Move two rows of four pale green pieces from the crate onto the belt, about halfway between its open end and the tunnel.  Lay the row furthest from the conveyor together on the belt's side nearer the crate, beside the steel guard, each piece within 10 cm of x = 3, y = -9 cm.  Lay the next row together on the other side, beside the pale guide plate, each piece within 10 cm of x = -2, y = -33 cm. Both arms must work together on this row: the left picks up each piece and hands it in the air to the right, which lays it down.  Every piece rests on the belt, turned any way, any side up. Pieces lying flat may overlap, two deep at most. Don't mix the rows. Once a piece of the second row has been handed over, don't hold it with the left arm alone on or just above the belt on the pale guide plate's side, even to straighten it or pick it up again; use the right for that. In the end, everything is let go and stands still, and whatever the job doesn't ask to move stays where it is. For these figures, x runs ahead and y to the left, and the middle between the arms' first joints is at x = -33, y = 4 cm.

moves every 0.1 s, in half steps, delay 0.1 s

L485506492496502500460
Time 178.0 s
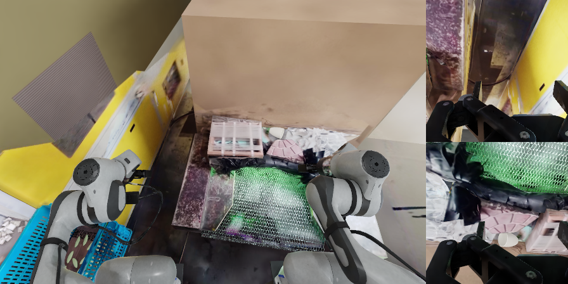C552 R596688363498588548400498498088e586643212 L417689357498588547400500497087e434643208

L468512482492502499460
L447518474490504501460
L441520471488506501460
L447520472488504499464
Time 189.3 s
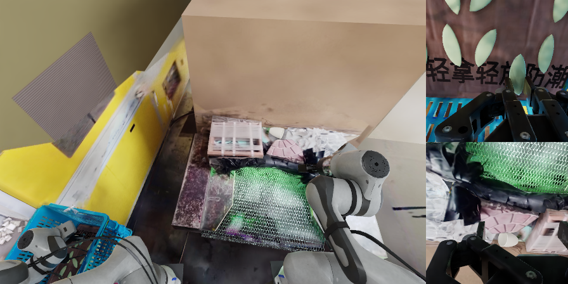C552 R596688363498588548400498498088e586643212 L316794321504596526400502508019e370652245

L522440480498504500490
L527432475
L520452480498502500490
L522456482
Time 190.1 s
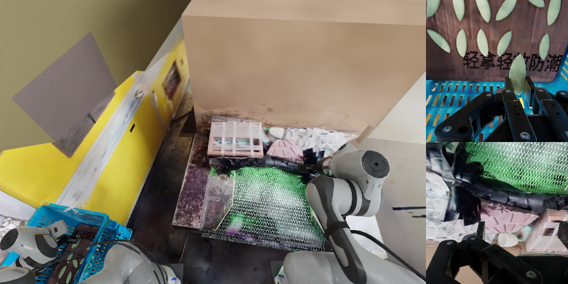C552 R596688363498588548400498498088e586643212 L323771313504597522401502512019e389635240

L527446493498504500490
L532432482494504499490
L526454485
L527454495498502498490
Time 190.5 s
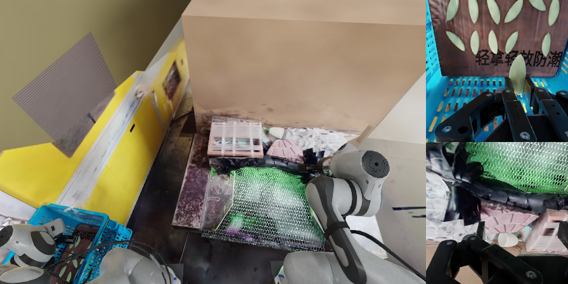C552 R596688363498588548400498498088e586643212 L328761310504598519401502513019e401628239

L530446497498502500490
L535430494494502499490
L527452497
L528454503498502498490
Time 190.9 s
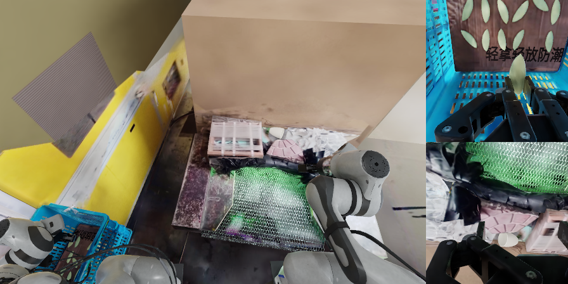C552 R596688363498588548400498498088e586643212 L334750309505599516401502514019e412626236

L532448506496502500490
L538434504494502499490
L526454501
L528458505496502500490
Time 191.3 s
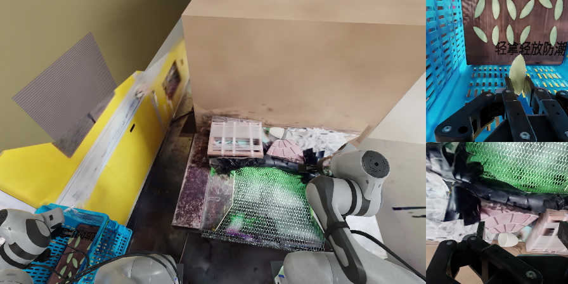C552 R596688363498588548400498498088e586643212 L340739311505599513401503516019e419627230

L535450510494502499490
L543436515492502499490
L527456507
L531464512496500496490
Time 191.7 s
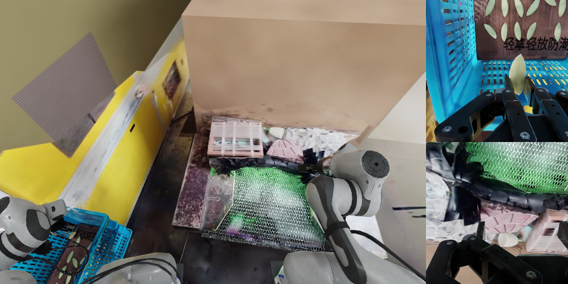C552 R596688363498588548400498498088e586643212 L346729313506599509402504517019e424628227

L542460517495500491490
L552446524493500491490
R490504501498498504460 L553454526493500489490
R479508504495498507460 L559466529495500487490
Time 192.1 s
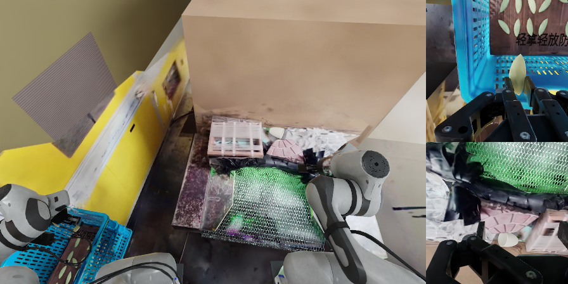C552 R596688363497588548400498498086e586642212 L355720317511599505402510516019e425628226

R473512505495496511460 L559470531496498485490
R465514508492494515471 L559476533496498483490
R455520507490492519481 L561482533496498481490
R450520510488492519491 L560486537496498483490
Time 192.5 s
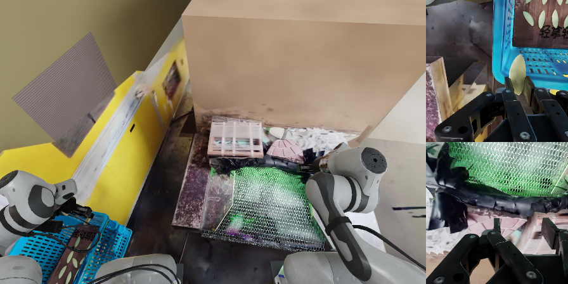C552 R589691363488589543401489495050e590640215 L367715323522598502403521515019e423628227

R450520510488492521500 L560486537496498483490
R449520508488492521500 L560486535496498481490
R449522508488492521500 L558488535498498480490
R448522510488492521500 L558486537498496482490
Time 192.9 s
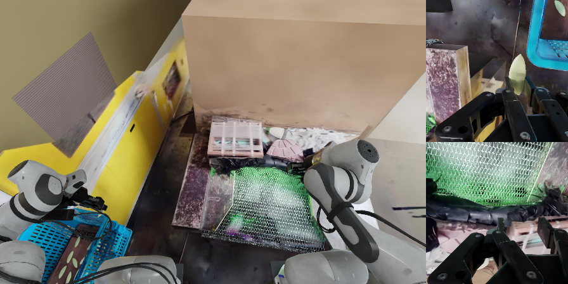C552 R578696365472590534404474491045e596634222 L380713331534594500407534512019e420626232

R446520512487492523500 L560486537496496481490
R448520512488492521500 L562488535496498481490
R448520510488492521500 L562488535496498479490
R448520510490492521500 L563490533498498480490
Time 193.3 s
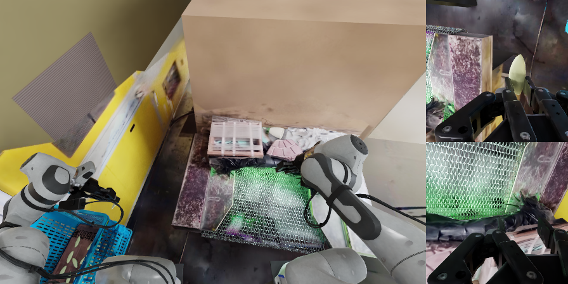C552 R567701367457587523410459490045e601628232 L393711338546589499412546509019e417624237

R448520510490492521500 L561490533498498480490
R448522510488492521500 L561492533496498479490
R448522512487492523500 L563492533496498479490
R448520512489492523500 L563492533498498480490
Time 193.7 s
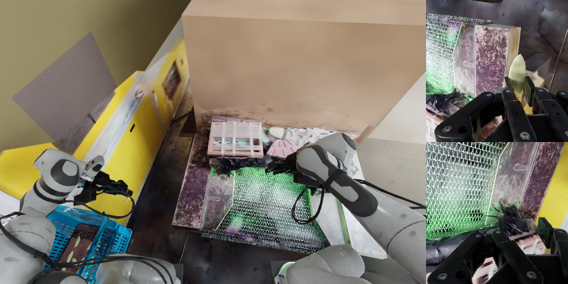C552 R556706368443581513418444489045e605624243 L406709345559581498419559506019e415622242

R448520512490492521500 L565492532499498478490
R448520510488492521500 L563496529499498478490
R448520512488492521500 L563498529499498478490
R448516510489494523500 L565496530501498478490
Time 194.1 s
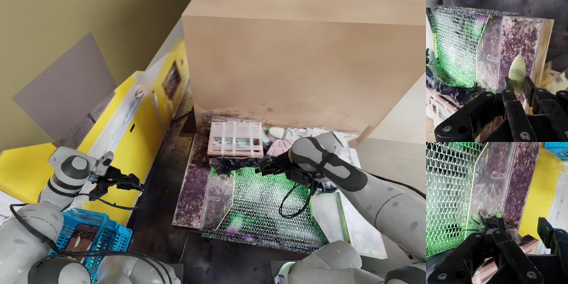C552 R545710370431572502428431490045e606620257 L420708351571571497429571504019e413621248

R447514508491494523500 L567498528501498476490
R447514506491494523500 L565500526501498476490
R447514506491496523500 L565502528501498478490
R445510504493496525500 L565500526501498478490
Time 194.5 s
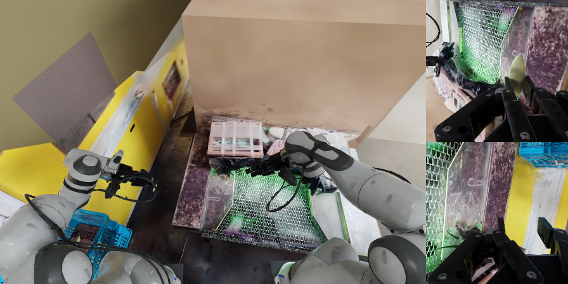C552 R534714371420560494440420493045e602617269 L434708357582558498442582502019e412620254

R447508502495498526500 L567500526501498476490
R448506500495498526500 L566504524501496476490
R446504498495500526500 L566506524501498476490
R446502498495500526500 L568504522501498476490
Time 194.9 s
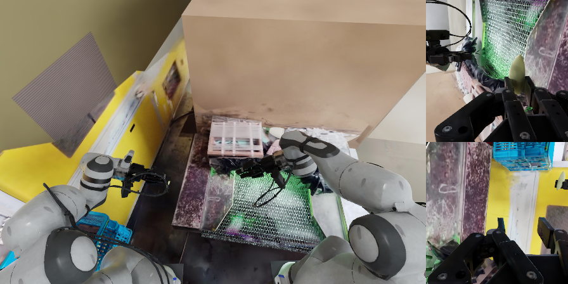C552 R522715370411544491456410497045e597617279 L448708361590543499457590501019e413619262

R448498496497502524500 L568504524501498474490
R448496494499502524500 L568502522501498474490
R449494492499504524500 L564504522501498474490
R451494488499504526500 L564504522501498476490
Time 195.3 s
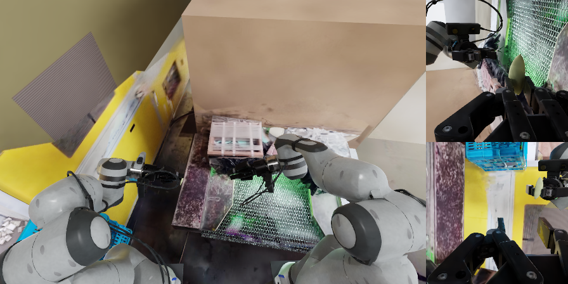C552 R511714369404527491473404499045e590617286 L462709365596526500474596500019e417618273

R455492489501506522500 L560504519503496478490
R463494490502506518500 L552502518502498480490
R471494491500504514500 L539500513502498484490
R484498496501502510500 L519500510501498490490
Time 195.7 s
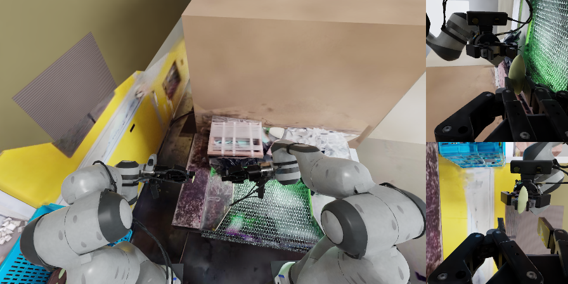C552 R502713366401512494488401500045e586617289 L474710368599512502488599499019e424618284

R488498499501502508500 L517496508501498492490
R486494496501502508500 L519496506501500492490
R485496494501502508500 L523502507501500492490
R486498496499502506500 L519502508503498494490
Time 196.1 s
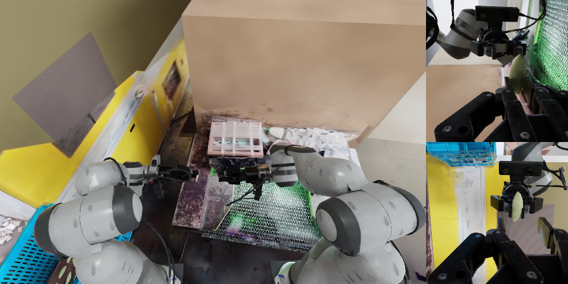C552 R499712366400506495494400499045e584618291 L478710370600506502494600499019e428618289

R490498497500502504500 L513498508503498494490
R490498497502502504500 L511496505501500494490
R488498497501502506500 L515500506501500492490
R488498497499502506500 L515500508503500494490
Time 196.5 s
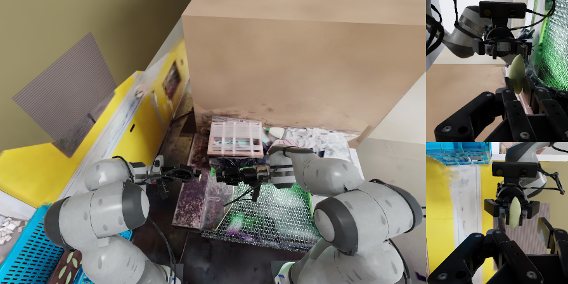C552 R497711365400503497498400499045e583618291 L481711370600502502498600499019e431619293

R494500499 L509500505
L504496504
L500496502
hold
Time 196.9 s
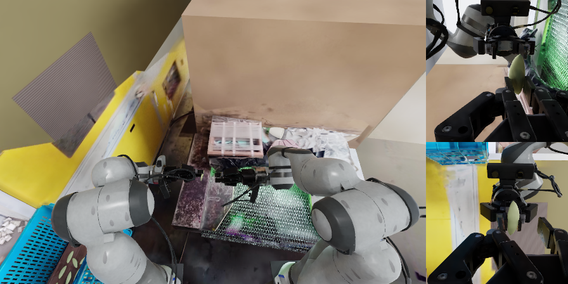C552 R496711365400501497499400500045e582618292 L483711371600501502499600500019e434620295

hold
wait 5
R480502498
R460502497
R448504498500500500490
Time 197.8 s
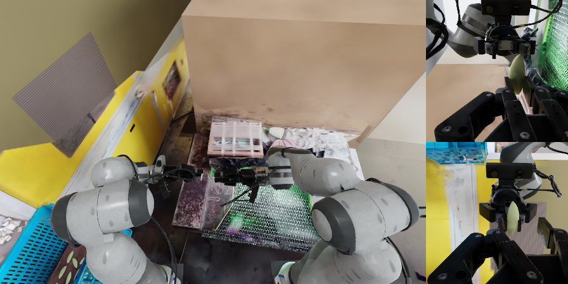C552 R494711364400500497500400500045e581618292 L483711371600501502499600500019e433620295

R455506503500500498490
R468504502500500498493
R482502502
R484502502
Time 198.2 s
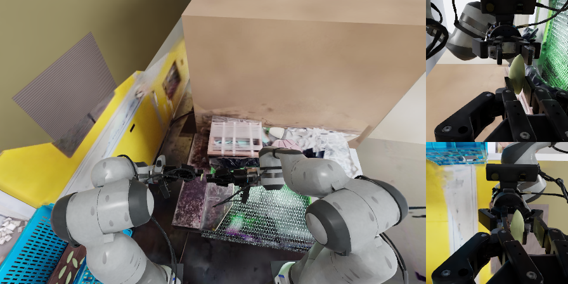C552 R486711364400500497500400499035e578618293 L483711371600500502500600500019e433620295

R484504502
R478504499
R480504502
R488502503
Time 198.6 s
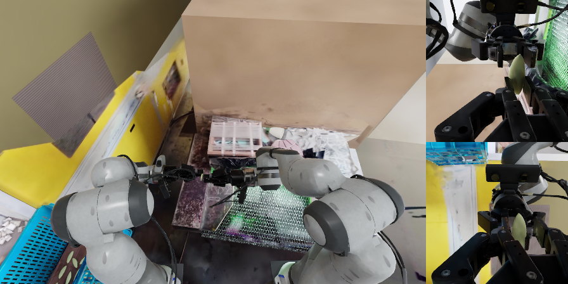C552 R483711364400500497500400499035e576619293 L483711371600500502500600500019e433620295

R488504503
R484504500
R486504500
R492502501500500500465
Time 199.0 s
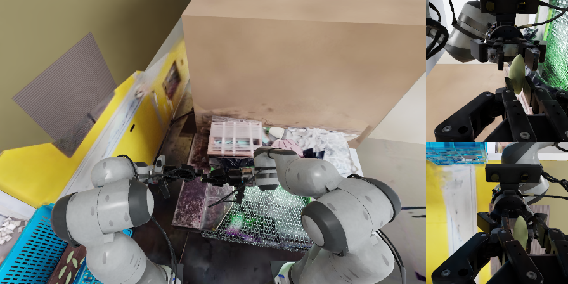C552 R480711364400500497500400499035e575619293 L483711371600500502500600500019e433620295

R500502504500500500465
R500502502500500500468
R498502502500500500478
R498502502500500500482
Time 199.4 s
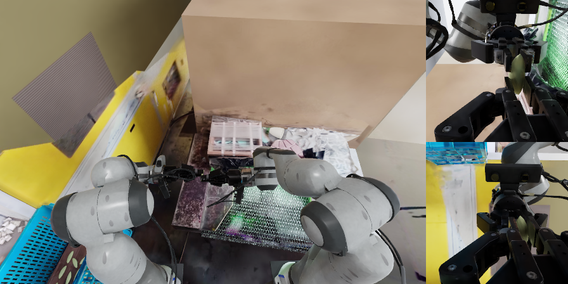C552 R480711364400500497500400499018e575619293 L483711371600500502500600500019e433620295

R498502502500500500482
R498502502500500500482
hold
hold
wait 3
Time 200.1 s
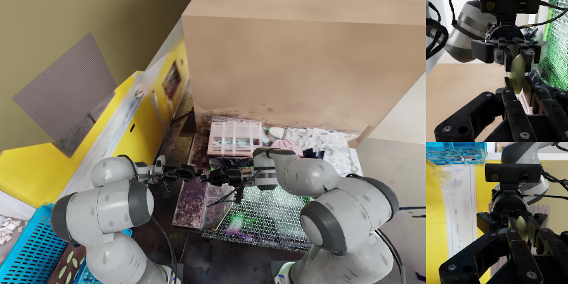C552 R480711364400500497500400499018e575619294 L483711371600500503500600500019e433620295

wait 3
L502500500500500500514
L502500500500500500513
L502500500500500500513
L498502502500498500507
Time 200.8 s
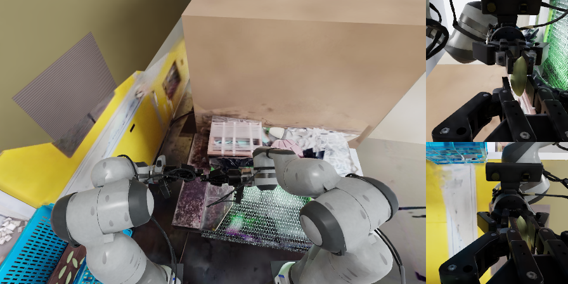C552 R480712364400500497500400499018e575619294 L483710371600500502500600500028e433620295

L496502504
L496502502
hold
L498502502
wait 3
R525504497501500492490 L478502499499500506500
R547506495502500486490 L460500497499500510500
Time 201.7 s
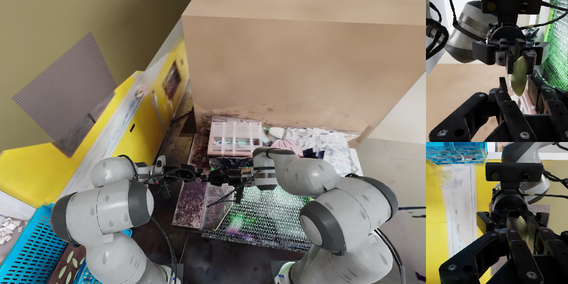C552 R480712364400501497499400499018e576619293 L483711371600501503499600500032e432620294

R567506496500500482490 L438494493498500516500
R569512496498500480490 L431494490500500518500
R561518495498500480490 L437496489500500518500
R559518495496500479490 L437496485500502520500
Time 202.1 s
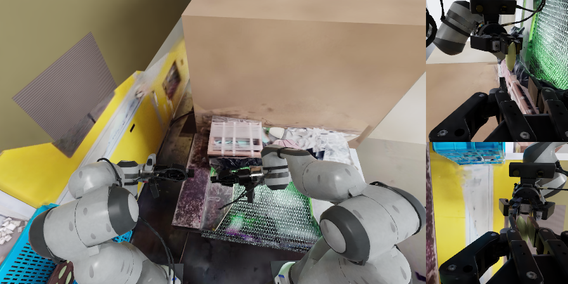C552 R493714364401515498485401499018e585617287 L471710370599511503489599500032e425618286

R563524495495498477490 L438496481499504524500
R561524497495498477490 L434492480499502524500
R561524497497500477490 L432494478499502524500
R561528495497500477490 L436498478499502526500
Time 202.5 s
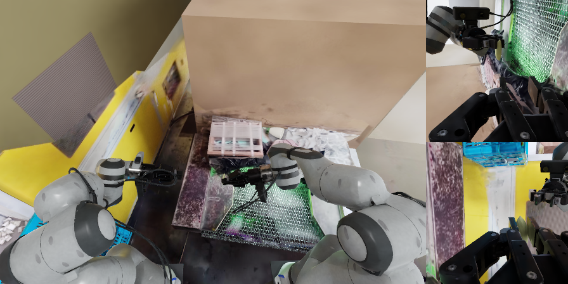C552 R506719363405530497470405502018e592616282 L457709366596527502472596501032e417617273

R561526497495500477490 L438494481499502526500
R561524497495500477490 L436492478499502526500
R561526497495500475490 L434496476499504526500
R559526495495500477490 L436496478499504526500
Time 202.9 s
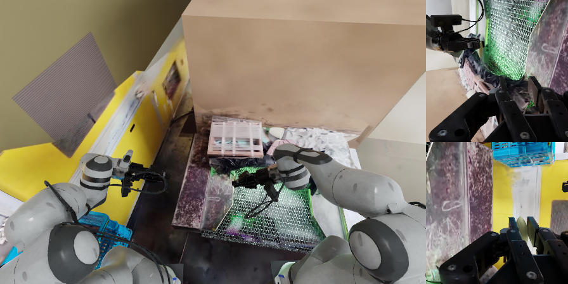C552 R519725363411546496454411505018e597616277 L444708362589545500455589501032e412619262

R559526497497500477490 L438496477499502524500
R561526497497500477490 L437496473499502524500
R561524495495500477490 L435498472499502524500
R561524495495500477490 L437500473499502524500
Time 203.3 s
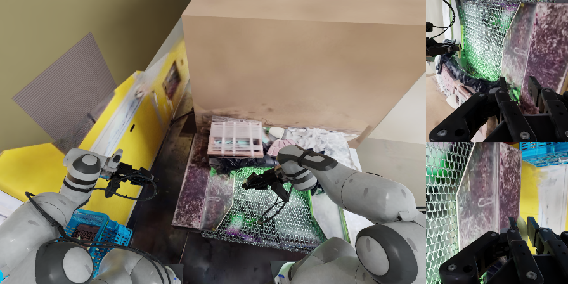C552 R532731362420560494440420508018e599617273 L430707357580560499440580502032e412620253

R561528497495500475490 L437502473501502522500
R559526497495500477490 L437502471501502522500
R561524495495500477490 L437502469501502522500
R565526497495500475490 L437504467499504522500
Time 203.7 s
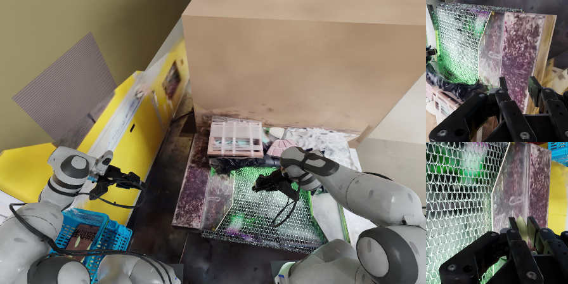C552 R545737361431572492427432511018e599617271 L417707351569572499428569505032e413621247

R561526497497500475490 L439504467500502520500
R559526497497500477490 L437504467502502520500
R563528497495500477490 L439506467504504521500
R563528497495500477490 L441508467502502518500
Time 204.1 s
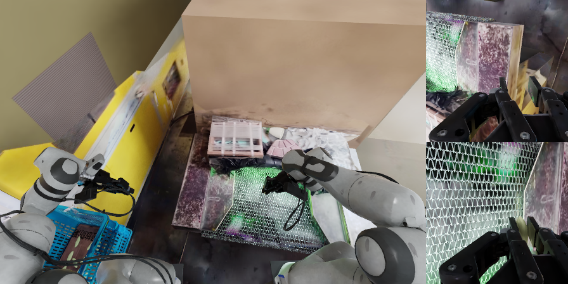C552 R558742360444582490417446512018e598616270 L404708345557582499418557507032e415622241

R563526499495500475490 L441510467502502518500
R563526499495500475490 L438510465504504521500
R563526499495500477490 L442510465504502519500
R563526499495500477490 L444510463502502518500
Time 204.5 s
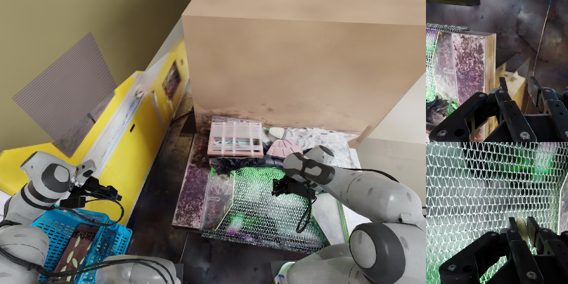C552 R572748360459590487409461514018e596616272 L391710338545589500411545510032e417624236

R563528499495500475490 L440512463502502518500
R561526499495500475490 L442510465502502518500
R563528499497500477490 L442512463504502519500
R564528499497500475490 L440512463504504519500
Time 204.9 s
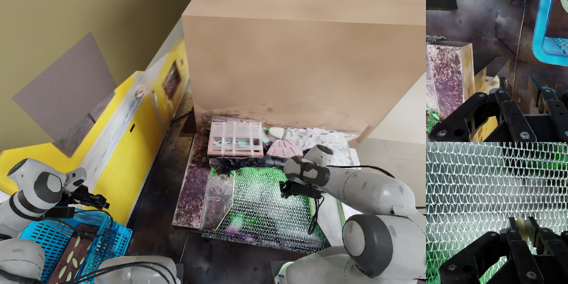C552 R585753359475595483404477515018e594616276 L379712331533594501406533512032e420626231

R561528497495502477490 L442512463504502517500
R555536496496500479490 L442514465502502516500
R553544498498500484490 L442518465502502518500
R551546498498500486490 L444518465502500516500
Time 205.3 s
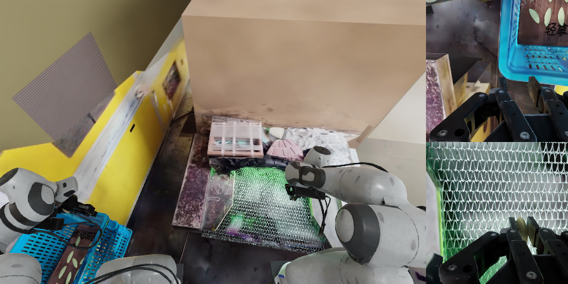C552 R597760358489598481402492516018e592616282 L366714323521598503403520515032e423628227

R541548497497500490490 L446524466502498514500
R532550498499500492490 L444532465503496512500
R529554495 L447534470503496512500
R521544496 L451542472501494510500
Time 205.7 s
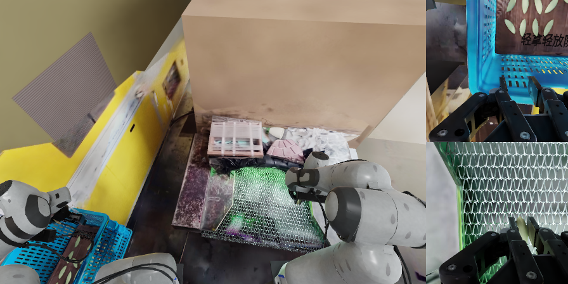C552 R605770357496598480401500516018e590618292 L355720316511599505401510513032e426628225

R514532500 L453546474501490508500
R508526501 L454550477501490506500
R504522500 L458552477502488504500
R502516502 L462556478500486502500
